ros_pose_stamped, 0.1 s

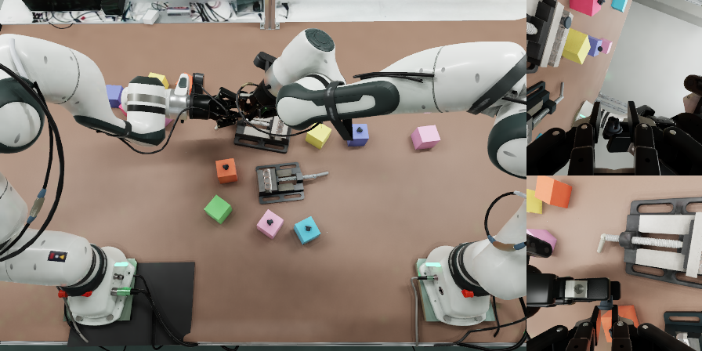R 427 79 200, 1 48 -88, -10 -87 -48, 15. L 453 84 187, 0 -98 -17, 34 -16 93, 31. Camera -85 24 1035, 36 1 -93, 0 -100 -1
right_pose: {position: {x: 0.4268, y: 0.0789, z: 0.1996}, orientation: {x: -0.967, y: 0.051, z: 0.007, w: 0.248}}
right_gripper: {position: 0.0151}
left_pose: {position: {x: 0.4532, y: 0.0838, z: 0.1870}, orientation: {x: 0.754, y: 0.134, z: -0.109, w: 0.633}}
left_gripper: {position: 0.0315}

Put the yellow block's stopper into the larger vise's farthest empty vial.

right_pose: {position: {x: 0.4273, y: 0.0800, z: 0.1993}, orientation: {x: -0.967, y: 0.051, z: 0.007, w: 0.248}}
right_gripper: {position: 0.0156}
left_pose: {position: {x: 0.4531, y: 0.0840, z: 0.1884}, orientation: {x: 0.753, y: 0.134, z: -0.111, w: 0.635}}
left_gripper: {position: 0.0284}
